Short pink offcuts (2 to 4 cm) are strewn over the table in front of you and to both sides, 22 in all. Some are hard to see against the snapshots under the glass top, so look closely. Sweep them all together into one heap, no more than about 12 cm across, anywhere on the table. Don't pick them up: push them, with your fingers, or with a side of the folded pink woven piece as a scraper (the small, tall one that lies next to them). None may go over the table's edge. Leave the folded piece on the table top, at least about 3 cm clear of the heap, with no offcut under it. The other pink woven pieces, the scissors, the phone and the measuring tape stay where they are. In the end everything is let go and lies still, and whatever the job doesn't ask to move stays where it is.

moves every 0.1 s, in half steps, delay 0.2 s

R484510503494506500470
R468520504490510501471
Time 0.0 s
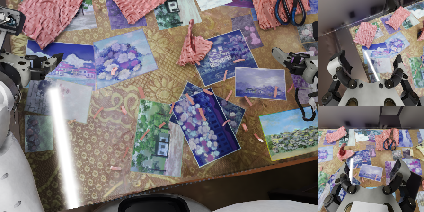C573 R613667335486554583598498518121e630668213 L466672325515562577598499482121e486663210

R442524508486512503481
R435530509482518503500
R425528512480518506500
R425528512480516506500
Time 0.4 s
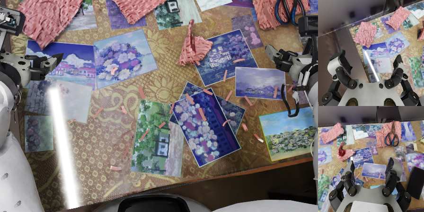C573 R607672335494562578600499508093e625668217 L466672325515562577598499482121e486663210

R427526514482518505500
R425526512482518505500
R423524512480518506500
R425524512480518504500
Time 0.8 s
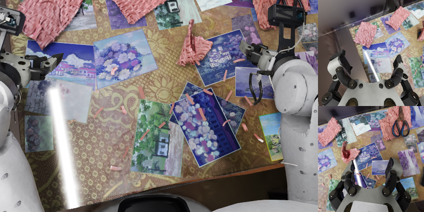C573 R596678337502571570600502495092e614668225 L466672325515562577598499482121e486663210

R425524514480518504500e425474544
R427526512480518504500e431470543
R427528510480518506500
R435528511482516503500
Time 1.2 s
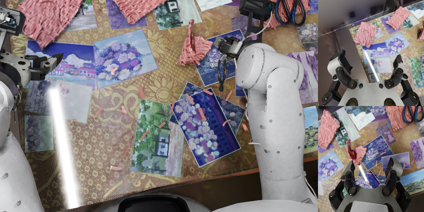C573 R583684339510581558598502480092e600664234 L466672325515562577598499482121e486663210

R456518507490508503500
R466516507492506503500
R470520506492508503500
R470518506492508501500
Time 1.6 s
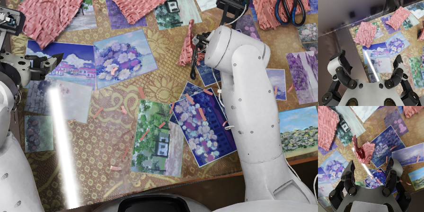C573 R570691341514588546595501469092e590658241 L466672325515562577598499482121e486663210

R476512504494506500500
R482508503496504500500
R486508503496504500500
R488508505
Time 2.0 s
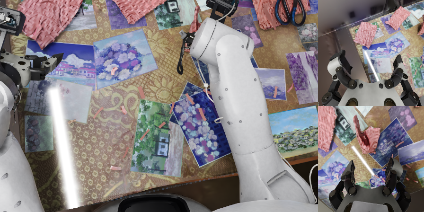C573 R566694341515590541593500464092e587655245 L466672325515562577598499482121e486663210

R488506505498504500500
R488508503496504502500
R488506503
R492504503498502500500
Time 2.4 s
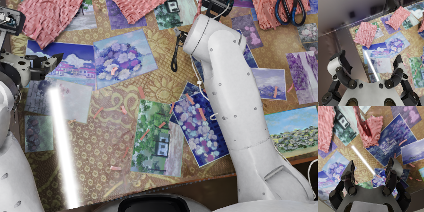C573 R564696342517591539592500461092e586653246 L466672325515562577598499482121e486663210

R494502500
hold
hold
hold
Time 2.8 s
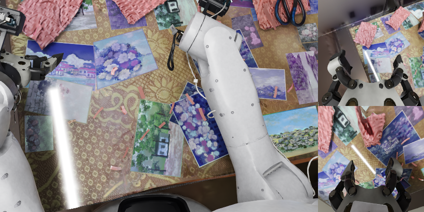C573 R562698342517592537592499460092e585652248 L466672325515562577598499482121e486663210

R507498517500504500500
R514500531500506500500
R519496543500508500500
R523496542500508500500
R521496540500508500500
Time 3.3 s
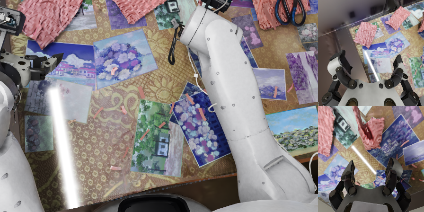C573 R563698346518592536591499458092e585650251 L466672325515562577598499482121e486663210

R517498533500506500500
R514498525500504500500
R512498519500504500500
R509500515
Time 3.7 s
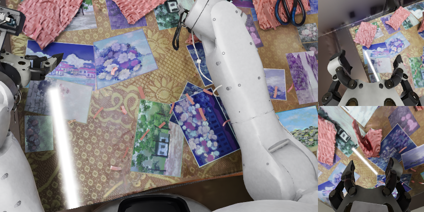C573 R567697353519592535588499453092e586646258 L466672325515562577598499482121e486663210

R507502513500504500500
R509504513
R507504513
R507504513500502500500
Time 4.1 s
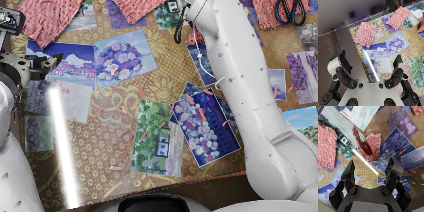C573 R568698356520592535587499451092e586643261 L466672325515562577598499482121e486663210

R505502508
R504500504
hold
hold
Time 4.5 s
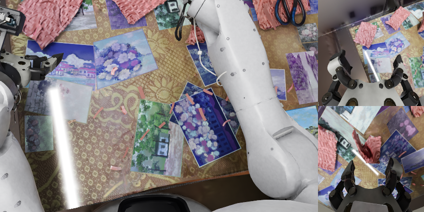C573 R569698358521592534587499450092e587642263 L466672325515562577598499482121e486663210

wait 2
R502524498
R502546496
R499558492
R499556492
R498544494
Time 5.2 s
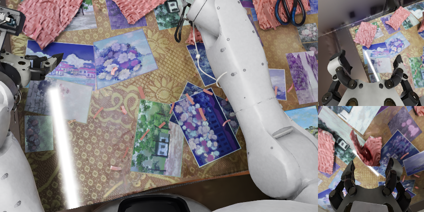C573 R570703358521591535587500450092e587642263 L466672325515562577598499482121e486663210

R496522498
R496516498
R496518500
R496516498
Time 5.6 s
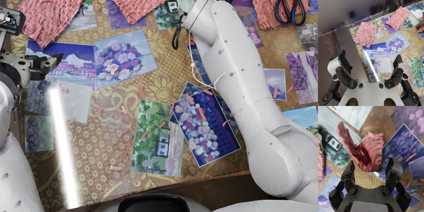C573 R570711357521592534587499450092e587642263 L466672325515562577598499482121e486663210

R496506498500498500494
R496500500500498500494
R496500498500498500488
R496500498500498500488
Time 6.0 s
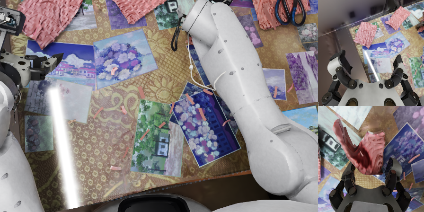C573 R570713358521592535587499450091e587641264 L466672325515562577598499482121e486663210

R498500498500500500488
R498502496500500500488
R500502498500500500488
R500502498500500500488
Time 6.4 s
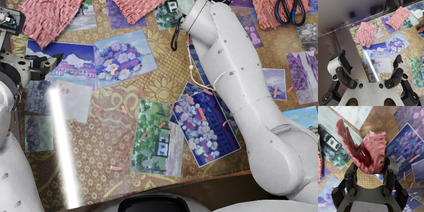C573 R570713358520591535587499451074e587641264 L466672325515562577598499482121e486663210

R500502498500500500488
R500502500500500500488
R500502500500500500488
R500500500500500500494
